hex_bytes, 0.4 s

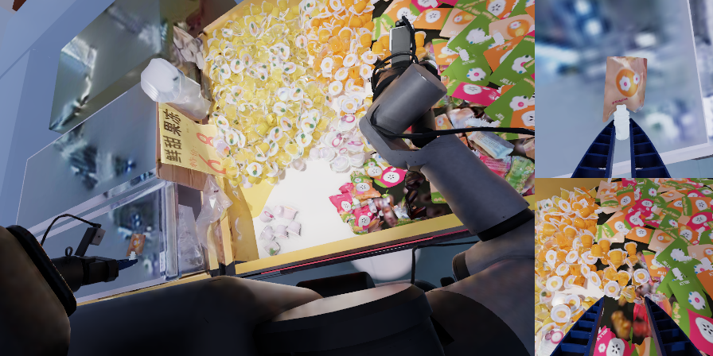R 11 640 431, 8 68 73, 99 4 -15, 51. L -770 550 -4, 1 98 17, 100 0 -7, 16. Camera 853, -47 84 29, 87 49 0

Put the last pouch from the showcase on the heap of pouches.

8008008008008008007D78117F4758800800800FFB
